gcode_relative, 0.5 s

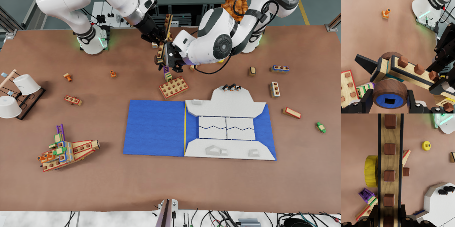R 227 -23 286, -4 49 -87, 18 86 48, 32. L 309 13 275, -47 -48 -74, -82 -7 57, 51. Camera 826 30 936, -33 -2 -94, 0 100 -2

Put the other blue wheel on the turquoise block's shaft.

T1 G91 G1 X0.5 Y0.5 Z0.0 A0.0 B-0.1 C-0.1 S0.0
T2 G91 G1 X-0.1 Y-1.0 Z0.1 A0.0 B0.0 C0.0 S11.6
